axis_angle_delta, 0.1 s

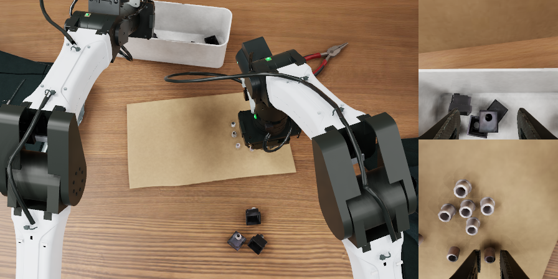R 408 -94 23, -2 -1 -100, 22 -98 0, 18. L 652 160 112, 72 -10 -69, -14 -99 0, 45. Camera 6 -7 910, 42 2 -91, 1 -100 -2

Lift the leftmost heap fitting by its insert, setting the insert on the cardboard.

right position: 0.1 0.0 0.9; rotation: 0.36 -0.93 0.01 0.3; gripper: 1.8
left position: -0.5 -0.2 2.8; rotation: -0.21 -0.98 0.05 0.6; gripper: 4.5
